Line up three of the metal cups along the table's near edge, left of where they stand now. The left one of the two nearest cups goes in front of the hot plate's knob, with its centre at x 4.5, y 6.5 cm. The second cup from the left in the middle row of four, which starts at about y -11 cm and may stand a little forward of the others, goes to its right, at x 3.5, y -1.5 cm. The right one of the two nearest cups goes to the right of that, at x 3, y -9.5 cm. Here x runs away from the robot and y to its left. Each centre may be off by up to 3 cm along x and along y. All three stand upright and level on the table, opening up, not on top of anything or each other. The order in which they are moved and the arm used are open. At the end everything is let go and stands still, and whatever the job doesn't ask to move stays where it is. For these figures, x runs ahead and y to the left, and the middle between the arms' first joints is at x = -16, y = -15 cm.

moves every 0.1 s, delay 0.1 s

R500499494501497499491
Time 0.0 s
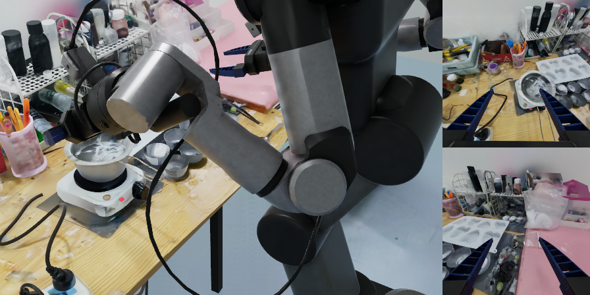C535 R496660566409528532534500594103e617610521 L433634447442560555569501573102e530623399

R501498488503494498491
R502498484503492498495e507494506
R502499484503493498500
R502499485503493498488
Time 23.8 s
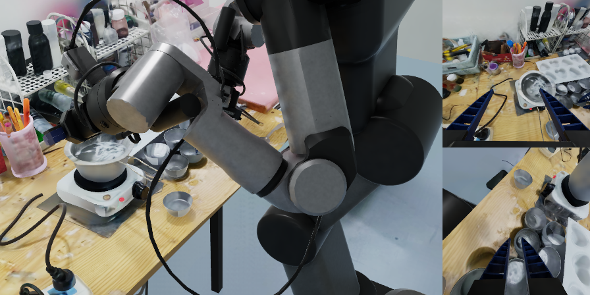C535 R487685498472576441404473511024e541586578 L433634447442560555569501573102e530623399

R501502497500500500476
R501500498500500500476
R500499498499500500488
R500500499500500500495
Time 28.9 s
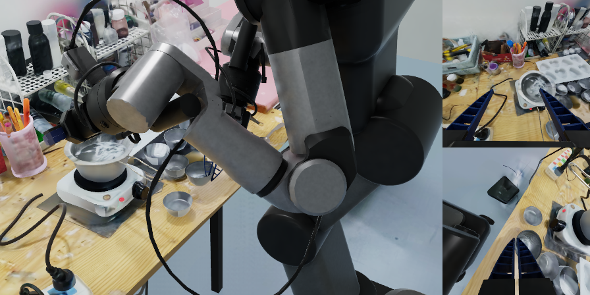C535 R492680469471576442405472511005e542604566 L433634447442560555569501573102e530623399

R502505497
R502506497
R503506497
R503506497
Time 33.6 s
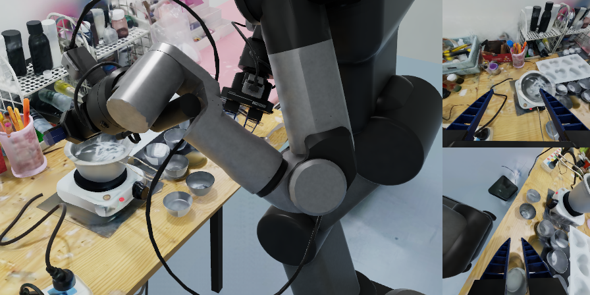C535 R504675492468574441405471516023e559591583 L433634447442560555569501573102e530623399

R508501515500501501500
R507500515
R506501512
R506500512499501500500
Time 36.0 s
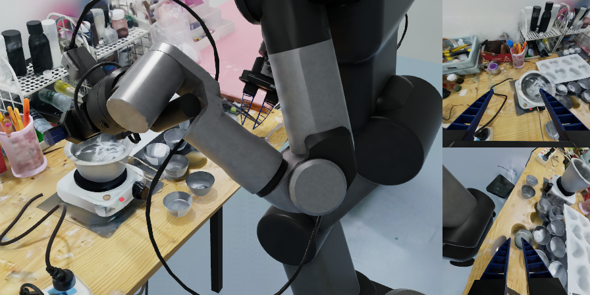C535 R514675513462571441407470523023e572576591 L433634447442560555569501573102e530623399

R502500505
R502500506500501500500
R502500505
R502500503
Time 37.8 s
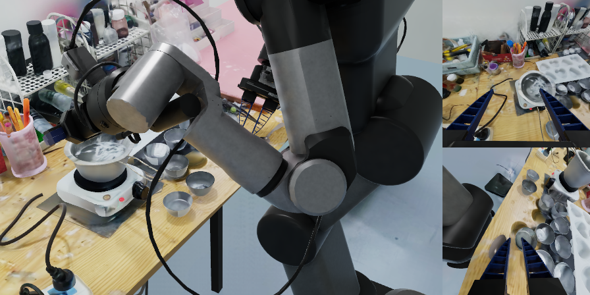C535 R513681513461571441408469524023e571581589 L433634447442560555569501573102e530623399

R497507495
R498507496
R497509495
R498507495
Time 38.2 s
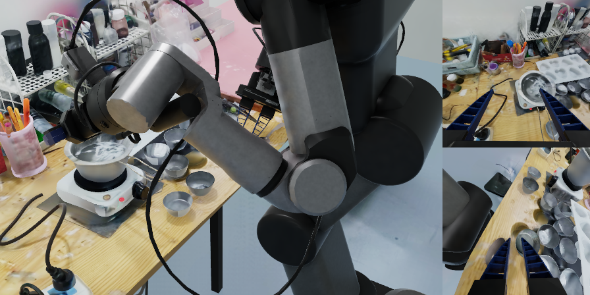C535 R511685511461571441408469524023e570585588 L433634447442560555569501573102e530623399

R499503497500500500477
R500501499500500500477
R500500500500500500489
R500501500500500500495
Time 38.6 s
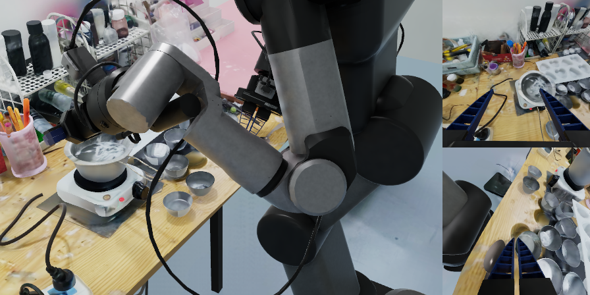C535 R511686510461571441408469524006e570587587 L433634447442560555569501573102e530623399

R500501499500500500495
R501501500500500500495
R501495499
R500489498
R498484498
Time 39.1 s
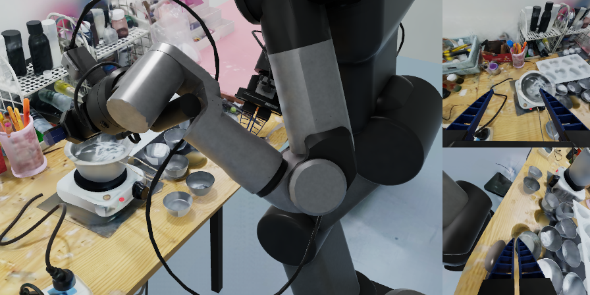C535 R511685510461571441408469524006e570586587 L433634447442560555569501573102e530623399

R498488499
R498488499
R498486498
R497483497
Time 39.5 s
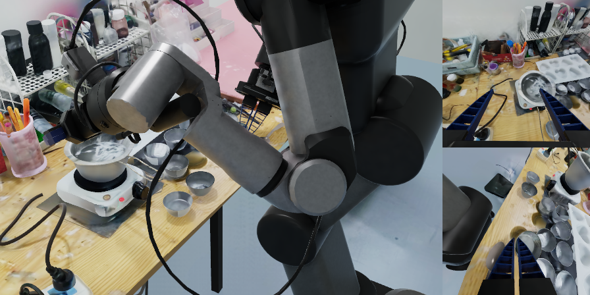C535 R511680509461571441408470524006e571584588 L433634447442560555569501573102e530623399

R498488498
R498494500
R499498501
hold
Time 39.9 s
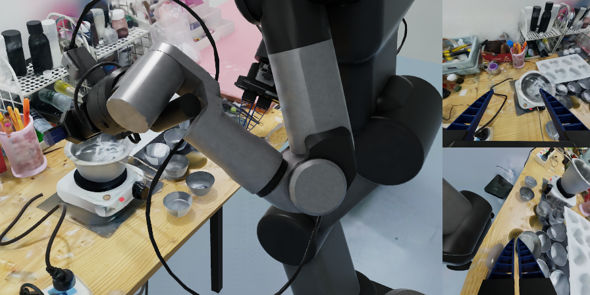C535 R511677508461571441408469524006e572583589 L433634447442560555569501573102e530623399

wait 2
R497499494
R496500488
R495500484
R496500484
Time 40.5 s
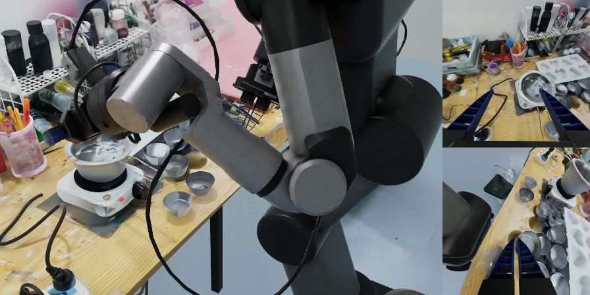C535 R510677506461571441408469524006e572585588 L433634447442560555569501573102e530623399

R496500488
R497500488
R496500487
R495500484
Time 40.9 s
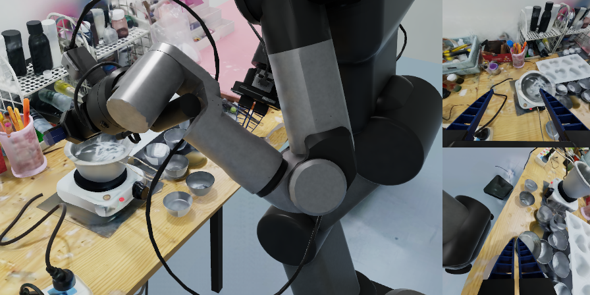C535 R508677502461571441408469524006e572589586 L433634447442560555569501573102e530623399

R495500484
R495500484
R495500485
R495500485
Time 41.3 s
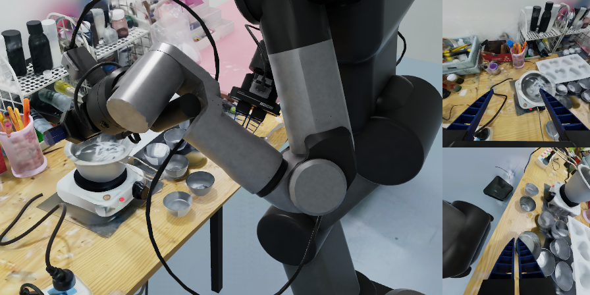C535 R507677496461571441408469524006e571594583 L433634447442560555569501573102e530623399

R496502486
R496504488
R496505489
R497505490
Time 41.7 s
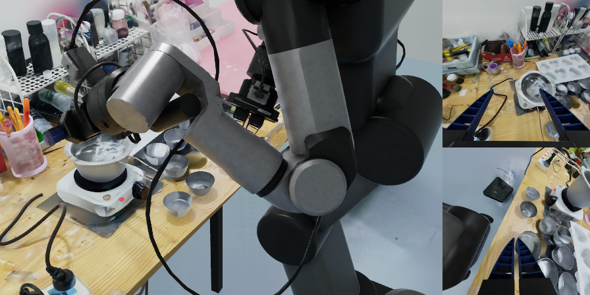C535 R505678491461571441408469524006e569598580 L433634447442560555569501573102e530623399

R497505491
R497504492
R497503493
R498503493
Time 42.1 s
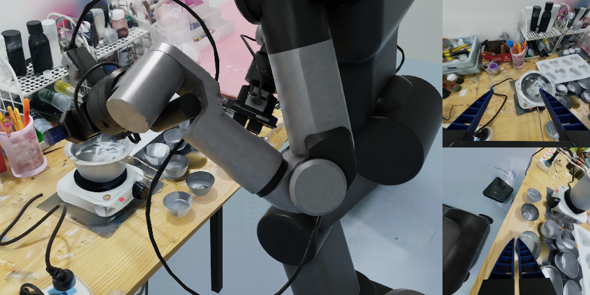C535 R504680487461571441408469524006e568601578 L433634447442560555569501573102e530623399

R498503494
R498503494
R498502495
R498502497
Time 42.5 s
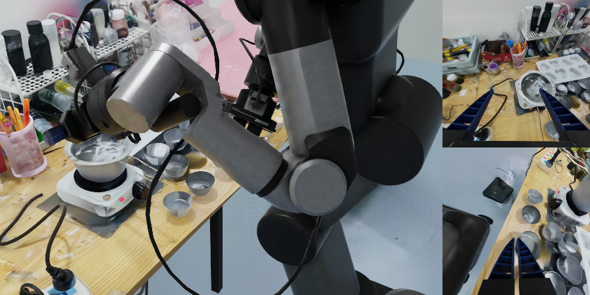C535 R504681485461571441408469524006e568603576 L433634447442560555569501573102e530623399

R498503498
R499504498
R499504498
R500504498
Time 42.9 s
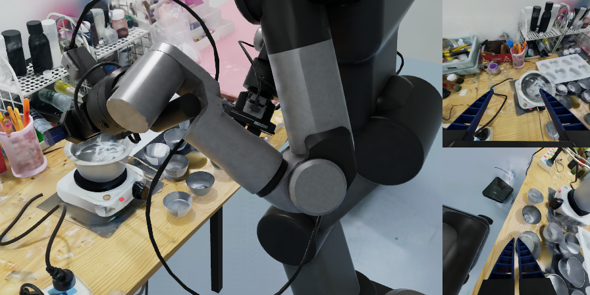C535 R503683484461571441408469524006e567604575 L433634447442560555569501573102e530623399

R500505498
R500505497
R500505497
R501505497
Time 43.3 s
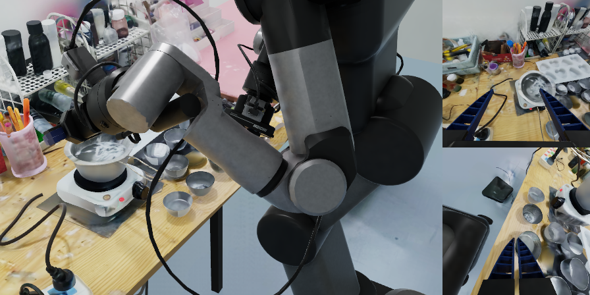C535 R503684484461571441408469525006e567605574 L433634447442560555569501573102e530623399

R501505497
R501503498500500500519
R501501499500500500519
R501501500500500500515e496498501
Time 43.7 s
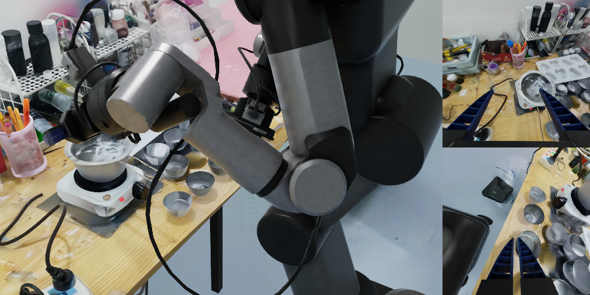C535 R503685483461571441408469525015e567606573 L433634447442560555569501573102e530623399

R500500500e496498502
hold
hold
hold
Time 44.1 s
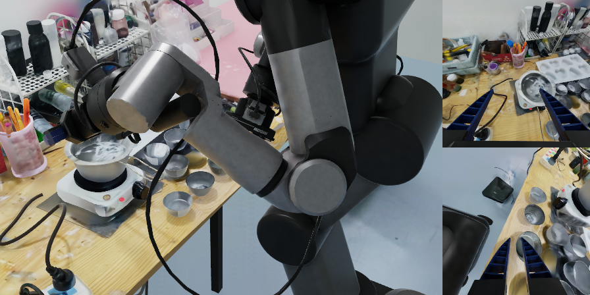C535 R503685483461570441408469524024e566606573 L433634447442560555569501573102e530623399

hold
hold
hold
hold
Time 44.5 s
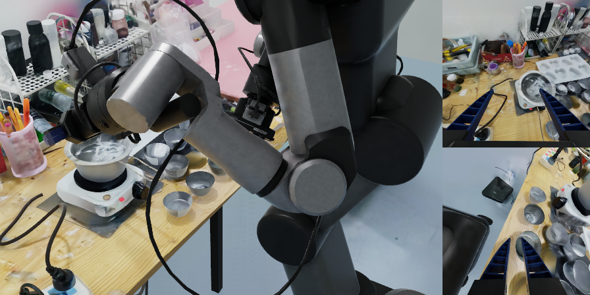C535 R503685483461571441408469524024e566606574 L433634447442560555569501573102e530623399

hold
R501495501
R502489503
R503486504
R501490503
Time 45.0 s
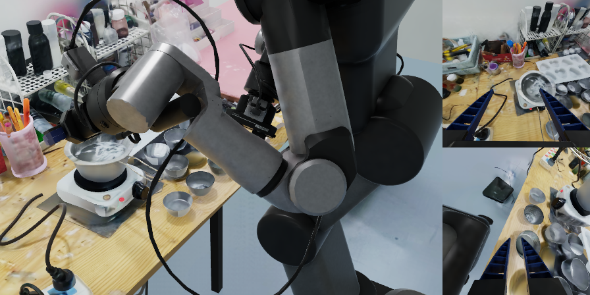C535 R504683484461571441408469524024e567604575 L433634447442560555569501573102e530623399

R501490503500500500508
R501488504500500500508
R501485505500500500505
R501485505
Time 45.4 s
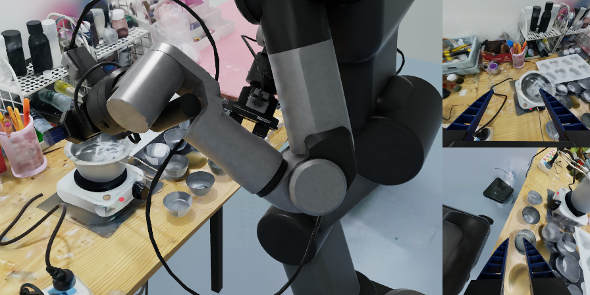C535 R505679485461571441408469524031e567602577 L433634447442560555569501573102e530623399

R501485504
R501488503
R501488504500500500509
R502486505500500500509
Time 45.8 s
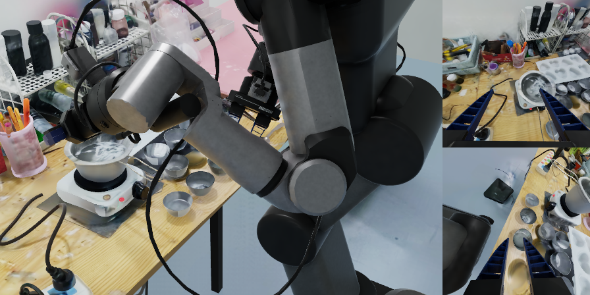C535 R506674487461571441408470524033e568599580 L433634447442560555569501573102e530623399

R501485505500500501505
R500491502
R499496501
R499499500
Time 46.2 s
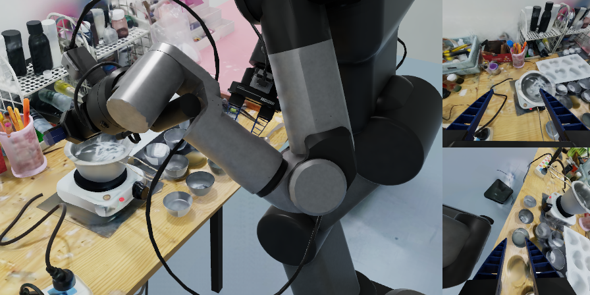C535 R506670488461571441408469524039e569596582 L433634447442560555569501573102e530623399

hold
hold
hold
hold
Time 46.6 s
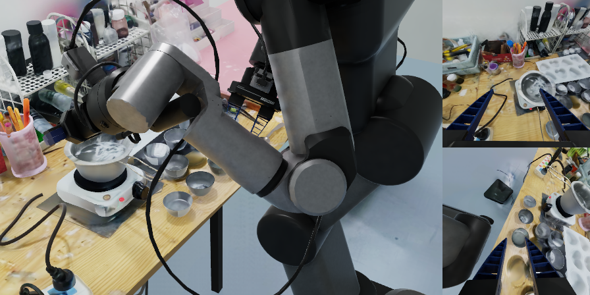C535 R506670488461571441408469524039e569596582 L433634447442560555569501573102e530623399

hold
hold
hold
hold
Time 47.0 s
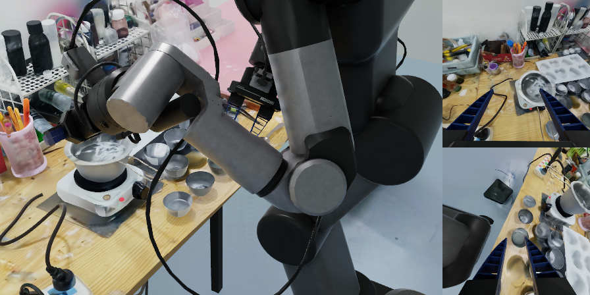C535 R506669488461571441408469524039e569596582 L433634447442560555569501573102e530623399

hold
hold
hold
hold
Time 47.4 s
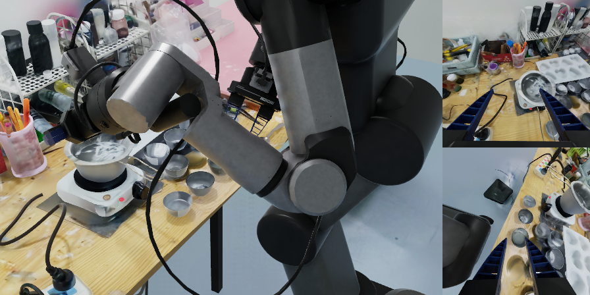C535 R506669488461571441408469524039e569596582 L433634447442560555569501573102e530623399

done
